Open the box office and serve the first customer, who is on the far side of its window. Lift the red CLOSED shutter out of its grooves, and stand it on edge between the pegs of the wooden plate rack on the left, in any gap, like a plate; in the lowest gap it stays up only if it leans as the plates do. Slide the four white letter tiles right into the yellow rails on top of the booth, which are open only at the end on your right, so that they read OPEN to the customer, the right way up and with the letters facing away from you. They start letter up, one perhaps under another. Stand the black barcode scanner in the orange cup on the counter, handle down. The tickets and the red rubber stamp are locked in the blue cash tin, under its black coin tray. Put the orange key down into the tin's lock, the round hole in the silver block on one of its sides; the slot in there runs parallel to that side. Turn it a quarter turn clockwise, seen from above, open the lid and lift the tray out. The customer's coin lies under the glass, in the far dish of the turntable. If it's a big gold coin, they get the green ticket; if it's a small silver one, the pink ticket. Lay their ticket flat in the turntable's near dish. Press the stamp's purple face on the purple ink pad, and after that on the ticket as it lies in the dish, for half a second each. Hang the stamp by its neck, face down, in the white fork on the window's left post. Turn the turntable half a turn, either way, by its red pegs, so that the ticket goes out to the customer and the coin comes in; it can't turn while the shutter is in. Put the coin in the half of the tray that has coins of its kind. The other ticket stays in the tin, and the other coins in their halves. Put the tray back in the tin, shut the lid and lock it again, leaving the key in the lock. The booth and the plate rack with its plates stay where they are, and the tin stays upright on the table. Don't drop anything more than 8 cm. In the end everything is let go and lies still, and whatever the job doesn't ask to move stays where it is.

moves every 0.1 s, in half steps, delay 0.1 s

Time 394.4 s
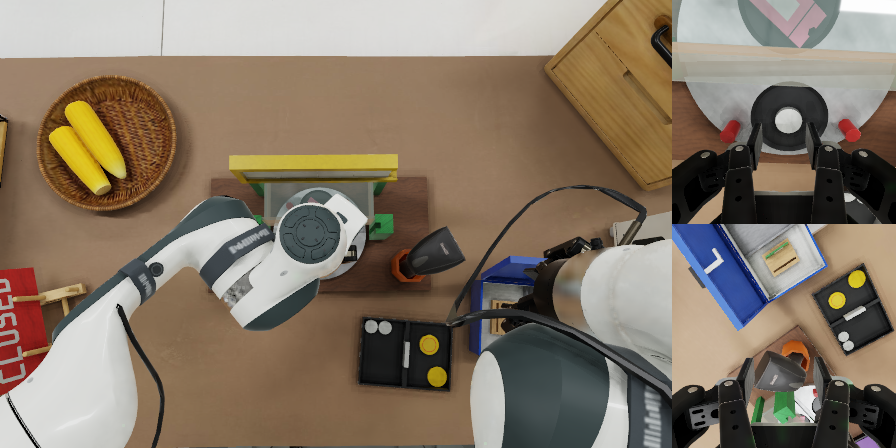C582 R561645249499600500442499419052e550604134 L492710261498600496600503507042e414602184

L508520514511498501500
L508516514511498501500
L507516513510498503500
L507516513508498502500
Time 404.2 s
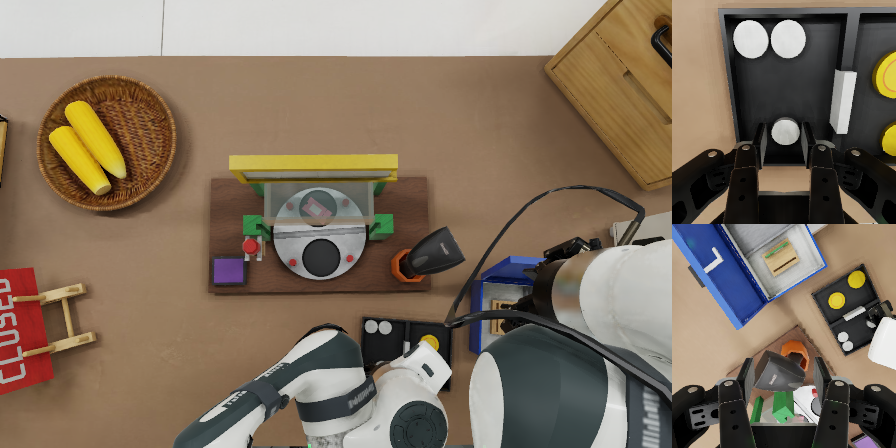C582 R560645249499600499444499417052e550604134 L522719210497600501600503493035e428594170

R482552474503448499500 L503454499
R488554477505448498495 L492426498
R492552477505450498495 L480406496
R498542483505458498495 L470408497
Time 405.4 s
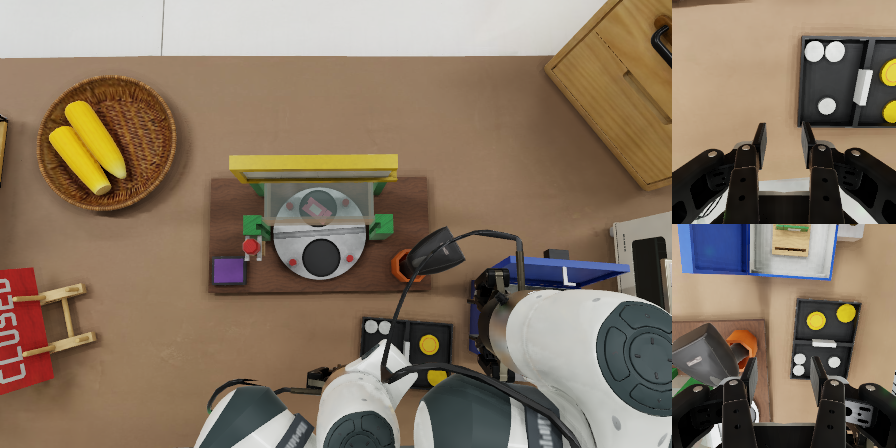C582 R550662238498600498503498400047e552604120 L503692214498600503600502495035e433584127

R505528491505470498495 L435452480495506502500
R501532489507464499495 L428450481491506500500
R504526493505474498500 L448464478490506497500
R502526492505472498500 L448464478490506497500
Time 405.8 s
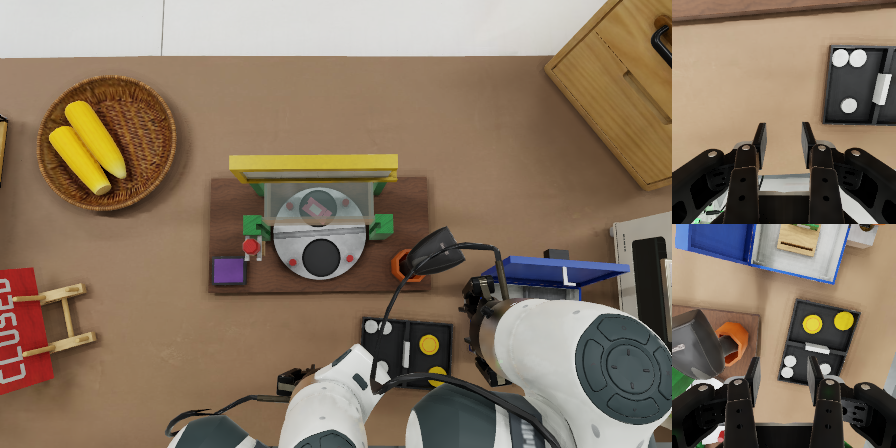C582 R549665236499600498516498401042e552604118 L494685215497600505600503495035e434585116

R500528491504470500500e518492476 L446462474490506497500
R499532490504464500500e519492474 L437456474488506498500
R502526492504472500500 L455468475489506496500
R502528492504470500500 L453468474489508496500
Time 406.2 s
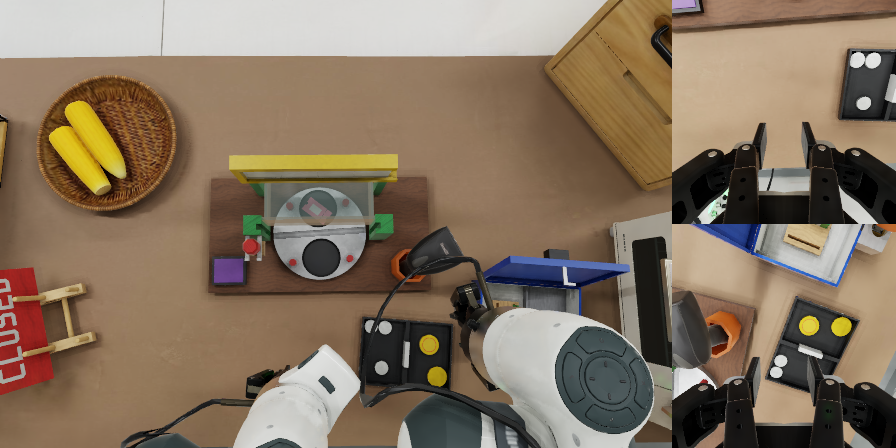C582 R547669234499600498529499404042e554604115 L485678216497600505600504496035e433586108

R502530492504468500500 L450468475489508496500
R499534490504464500500 L438460475489508496500
R501526494504472500500 L456472476489506496500
R501528494504472500500 L455470475489506496500
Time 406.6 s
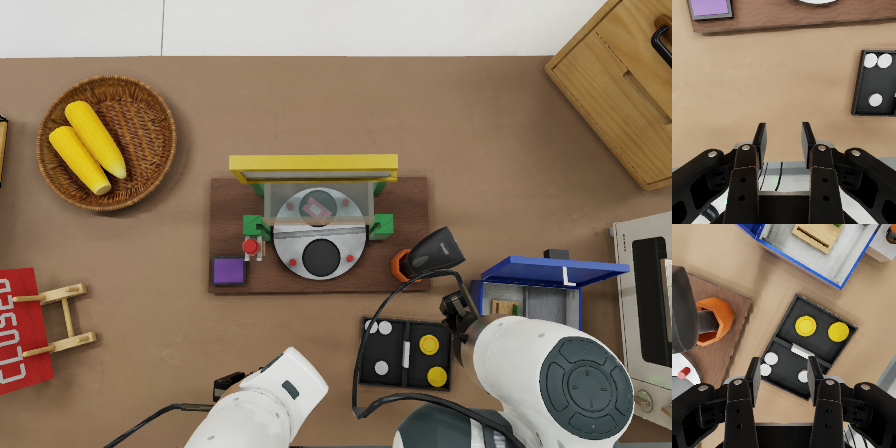C582 R546673232498600498544499410042e555603113 L474670216497600506600503496035e431588103

R499530493504470500500 L452470476486508497500
R499534490504464500500 L440462476486508497500
R499528493504472500500 L457474478488508498500
R498530495505472498494 L452470480488508498500
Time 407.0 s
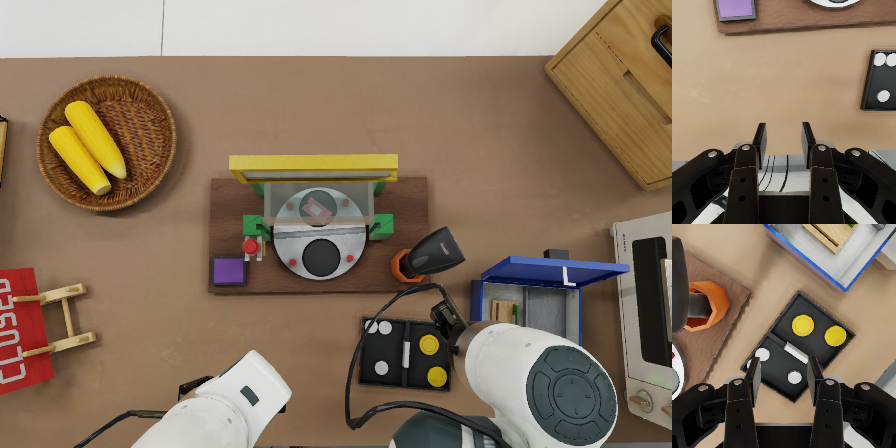C582 R544676229498600498556500417042e557603111 L466663216499600505600501496035e430589099

R497532494505468498494 L446468482488508500500
R495536493505464498494 L434460484488508500500
R498532495504472500500 L450470486488508500500
R498532495504472500500 L448466487488508500500
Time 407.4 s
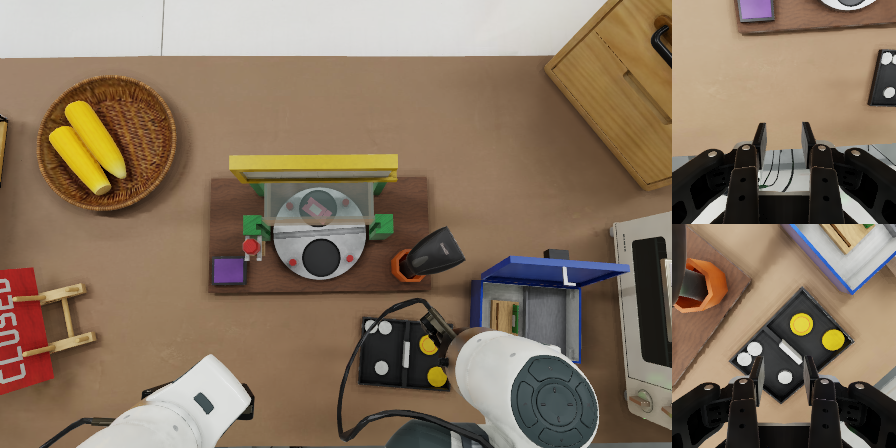C582 R543680227498600499568500426036e559602109 L457657215500600505600500496035e429590096

R497534494504468500500 L444462490487508502500
R493538492504464500500 L433452493487508502500
R496530495504472500500 L451464493487508502500
R495534493504468500500 L448460494488508500500
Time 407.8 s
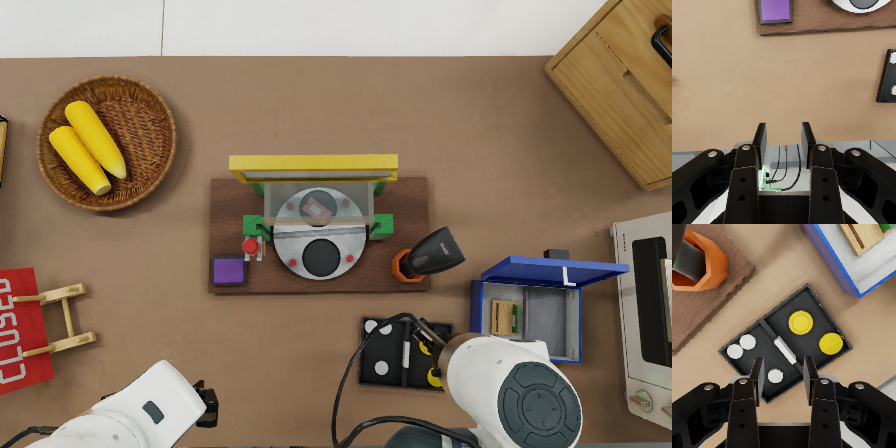C582 R541684225498600498577500437036e560601108 L448651215500600506600500496035e428590094

R493538492504462500500 L444460494487508502500
R493538492504466500500 L448462494487508502500
R491544488504460500495 L464474494487508502500
R487548486506454501495e527484497 L485488494487508502500
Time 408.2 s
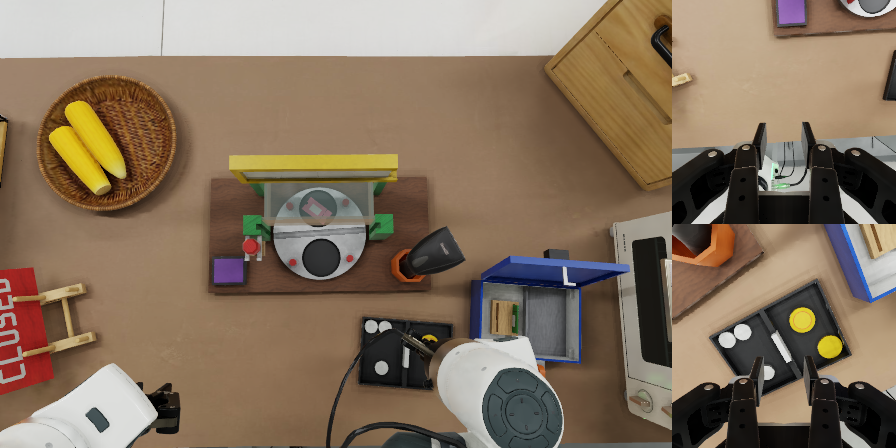C582 R539688222498600498587500450036e563600107 L440645216500600506600500496035e427590094

R491538491506464501495e524486497 L497500494487508502500
R491540491506464501500 L500504491487508502500
R495536493504464500500 L500504491487508502500
R497536494504464500500 L500504491487508502500
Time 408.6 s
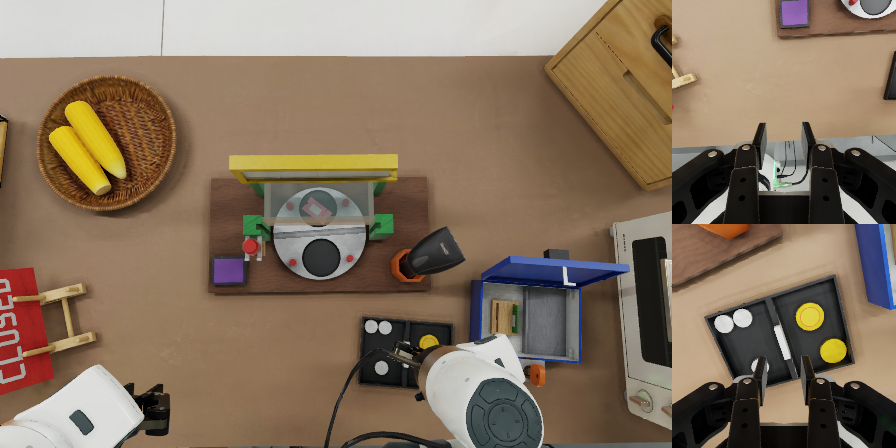C582 R536693219497600498594502467031e565599106 L440644215500600505600500496035e427590094

R501528498505472498500 L502504497488506500500
R503526499505476498500 L501504503492504502500
R503522499505478498500 L502502505495504502500
R503522499505478498500 L503502504
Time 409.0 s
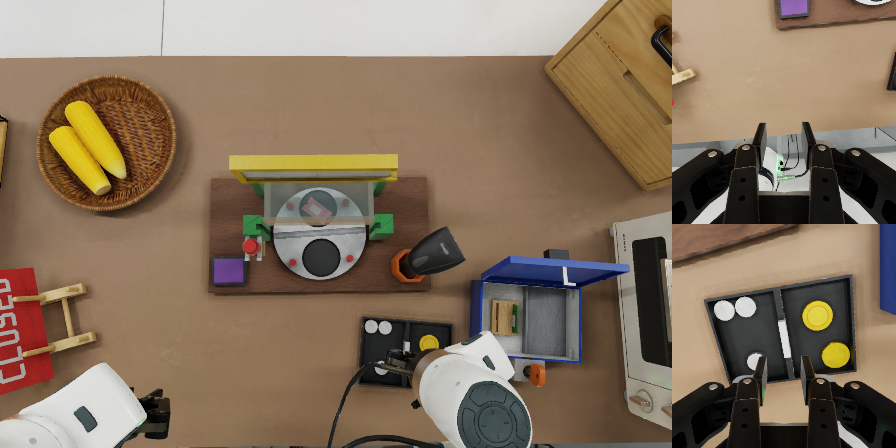C582 R535696218497600498598503479031e567597107 L440645215499600501600501493035e428590096

R503524499505478498500
R502524501505478498500
R502524501505480498500
R505518503505484498500
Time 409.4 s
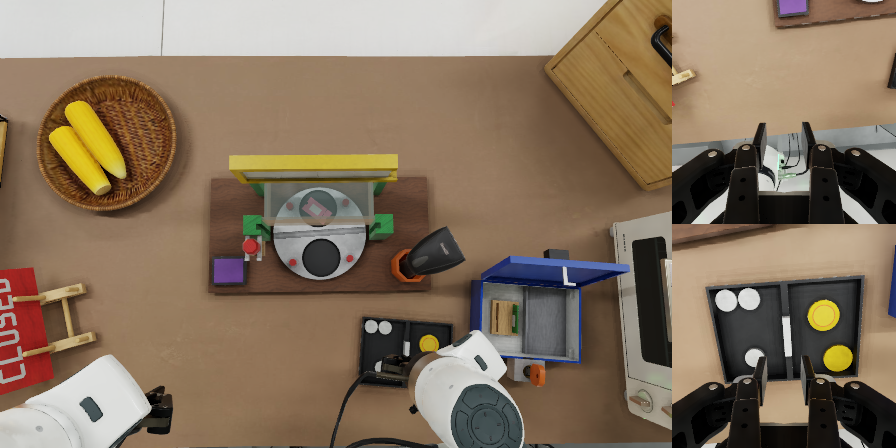C582 R534699216497600498599503488031e568597107 L440645215499600500600501492035e428589097

R508512507505490498500
R510508508506494497500
R510506510506496497500
R510506510506496497500
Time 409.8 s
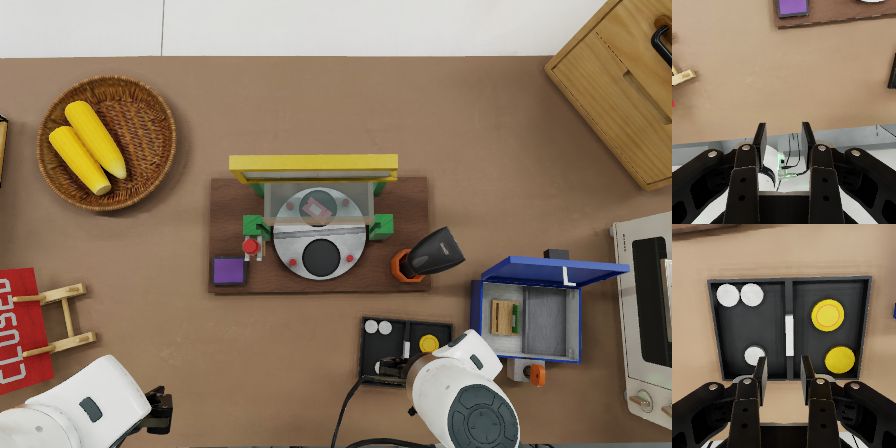C582 R533700216496600497599503490031e569596108 L440645215499600500600501492035e428589097

R510506510506496497500
R510506508505496498500
R507504504
R505502503
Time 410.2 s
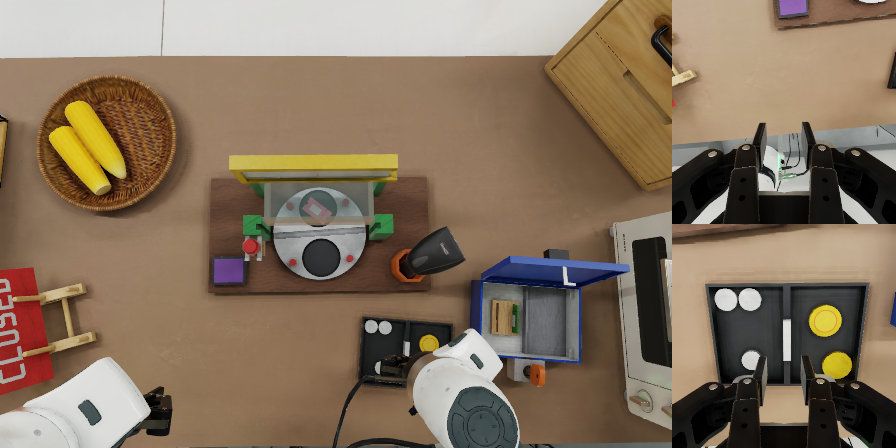C582 R534700217497600500600503492031e569596108 L440644215499600500600501492035e428589097

L498504499
L498504499
L500504500
hold
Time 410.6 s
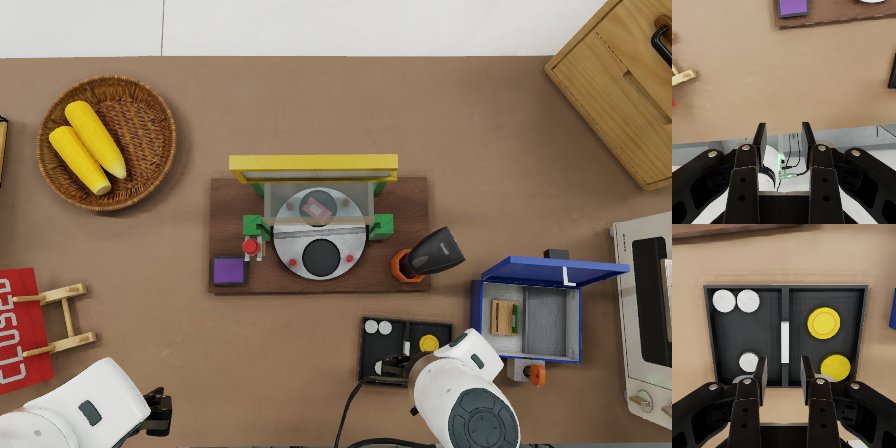C582 R535701217497600500600503493031e569596107 L440645215499600500600501492035e428589097

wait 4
R500520500
R498544499
R498562499
R495568497
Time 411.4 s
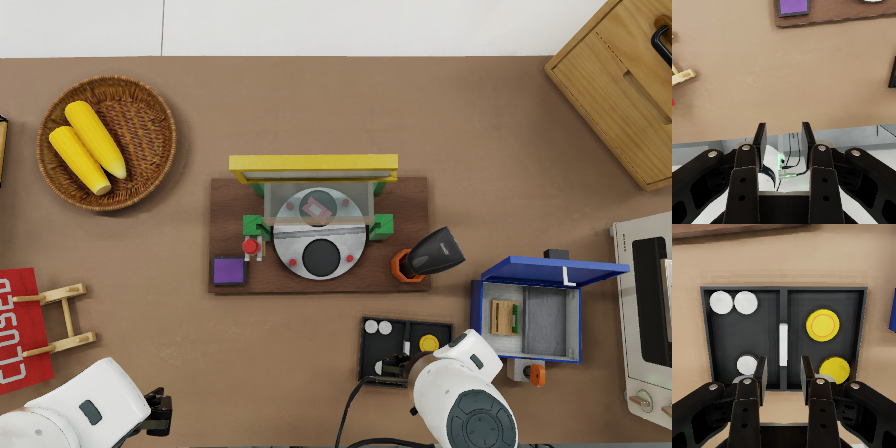C582 R535704217499600502600501494031e568596108 L440645215499600500600501492035e428589097

R493562501
R489552503495504504500
R488536505494504506500
R486530504496504507500
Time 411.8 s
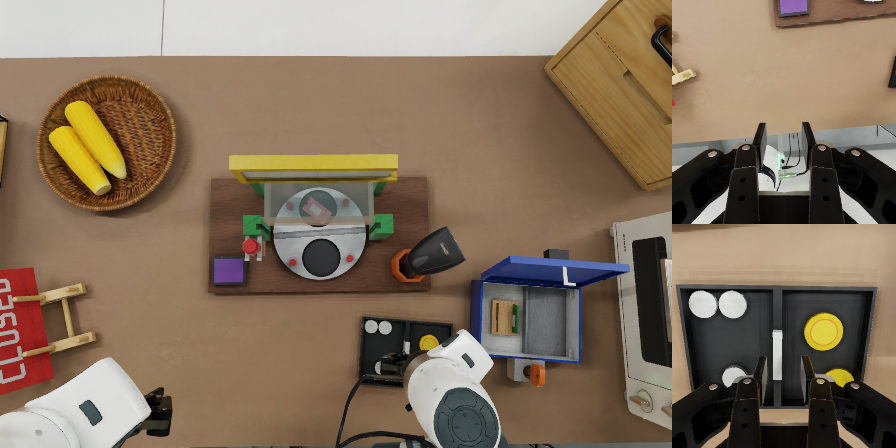C582 R536711216501600502600499494031e567596111 L440645215499600500600501492035e428589097

R485526503496504507500
R486526501496504507500
R486528501497504505500
R486528501497504505500
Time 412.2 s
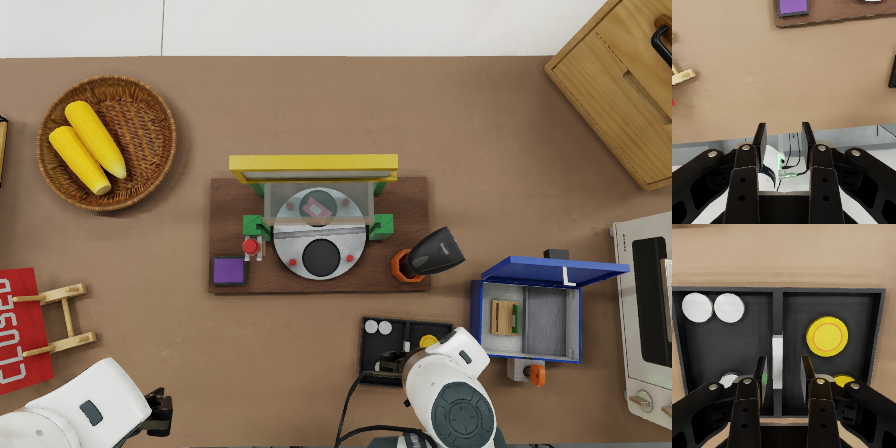C582 R536714217500600501600500494031e567595113 L440645215499600500600501492035e428589097

R486526501497504505500
R487520499496504507500
R487514502496504507500
R487510502496504507500
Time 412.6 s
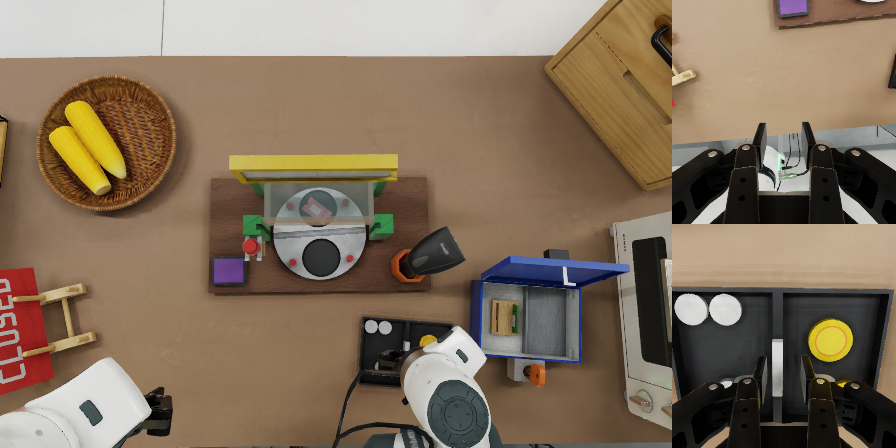C582 R536717217501600501600499494031e566595115 L440645215499600500600501492035e428589097

R487508502496504507500
R486506501496504507500
R486506501497502505500
R487504502497502505500
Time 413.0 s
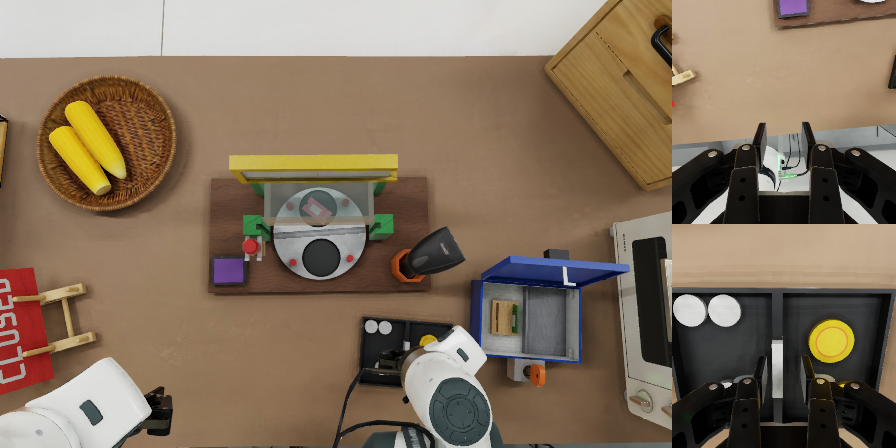C582 R536718217500600501600500493031e567595116 L440645215499600500600501492035e428589097

R490502501
R492498502
R495498502
R497498501
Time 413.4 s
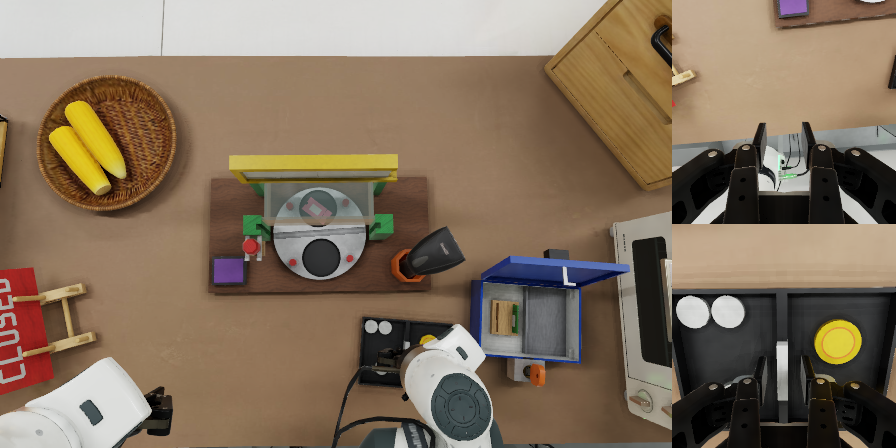C582 R535718217498600500600502492031e567594117 L440645215499600500600501492035e428589097

hold
hold
hold
hold
R501500498501500498469
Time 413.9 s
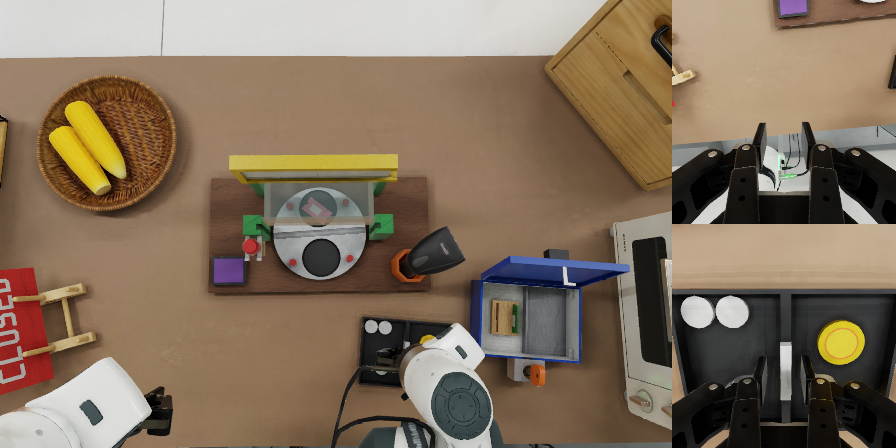C582 R534718217497600500600503492031e567594118 L440645215499600500600501492035e428589097

R501500498501500498469
R503500499501500498470
R502498501501500498485
R502498501501500498491
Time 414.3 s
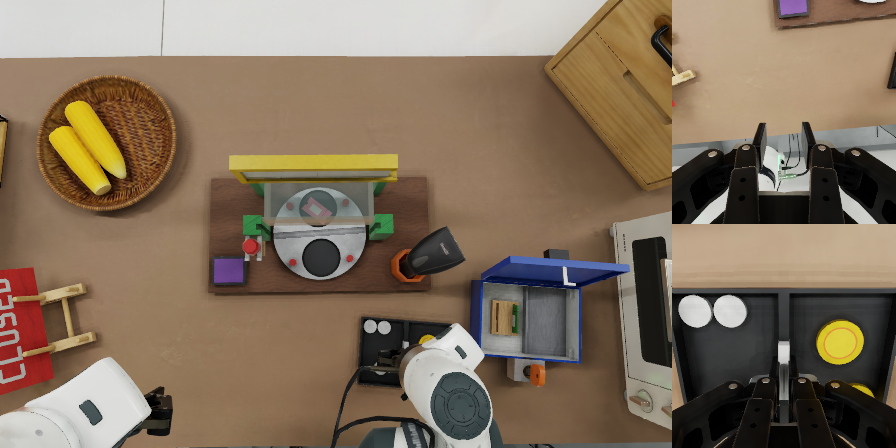C582 R534718217497600500600503493009e567594118 L440645215499600500600501492035e428589097

R502498501501500498491
R502498501501500498491
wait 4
R501474498
R501450498
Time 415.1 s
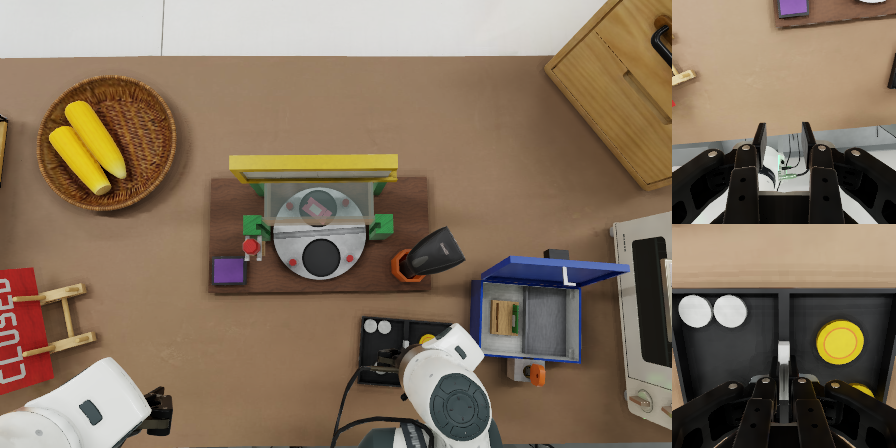C582 R534718217498600500600502493009e567595116 L440645215499600500600501492035e428589097

R510414499
R520384502
R554378509
R584384514
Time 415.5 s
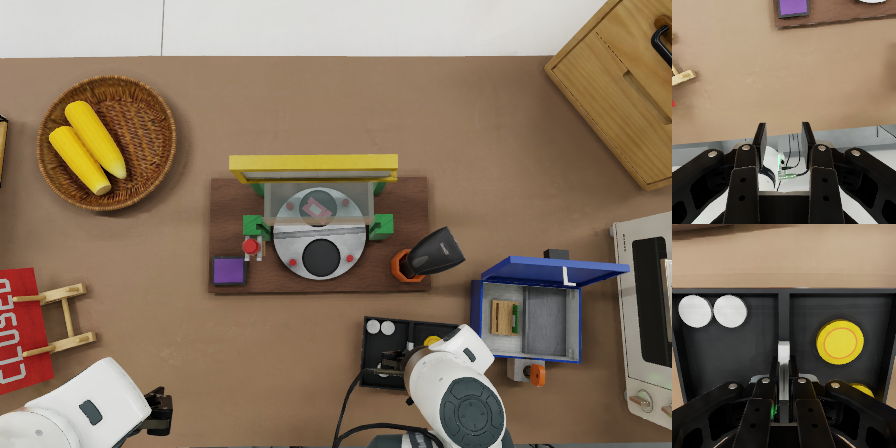C582 R536705218497600500600503492009e568596110 L440645215499600500600501492035e428589097

R614396517
R629408519
R624428516
R614448513
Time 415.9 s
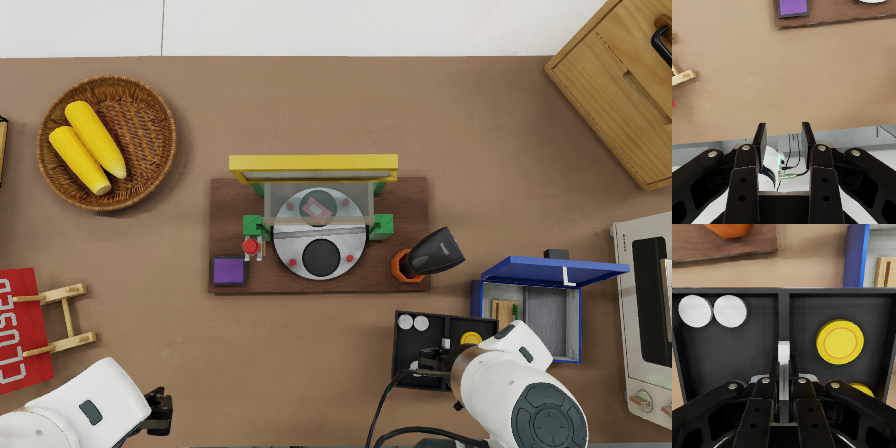C582 R552689222498600502600502492009e569597105 L440645215499600500600501492035e428589097

R607464509e524486506
R582482504e520486509
R584492505
R590500507496498500491
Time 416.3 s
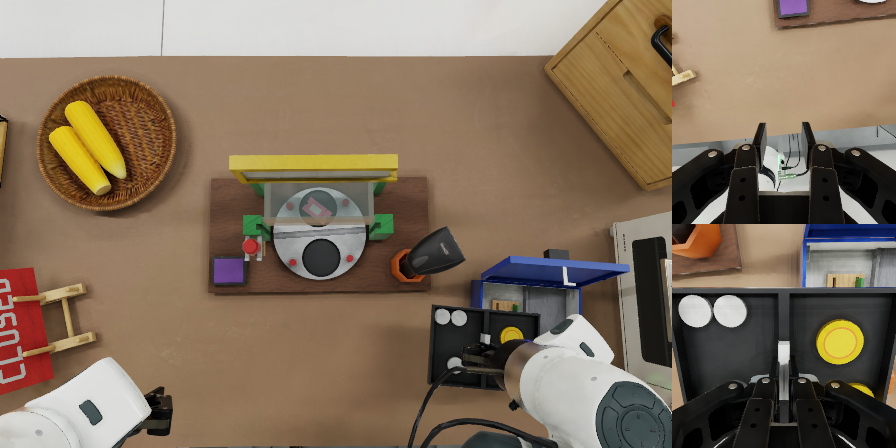C582 R563684225498600502600502492009e571596105 L440645215499600500600501492035e428589097

R603502512494498499491
R586504509493498501491
R588510510495498502491
R590516511495498502491
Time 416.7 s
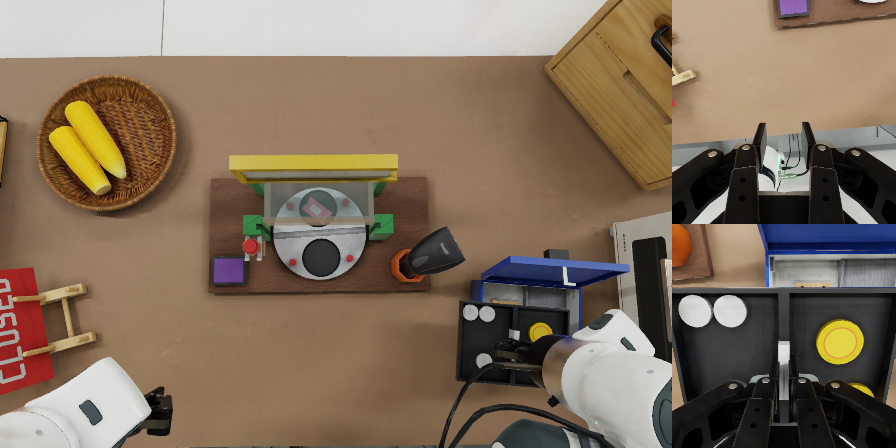C582 R574682227498600503600502493009e571595106 L440645215499600500600501492035e428589097

R595520514495498502491
R592520516
R584522517
R558520514
